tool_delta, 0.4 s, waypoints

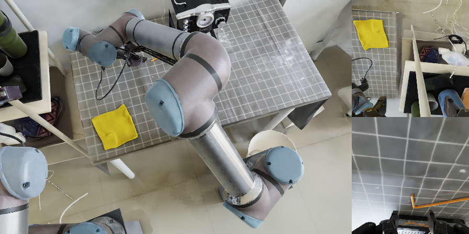R -141 936 633, 65 70 28, -40 0 92, 49. L -431 585 265, -17 88 45, -94 -1 -33, 87. Camera 1743, 0 93 36, 100 0 0

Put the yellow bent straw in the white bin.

R496500563492500492479 L500500500500500500501
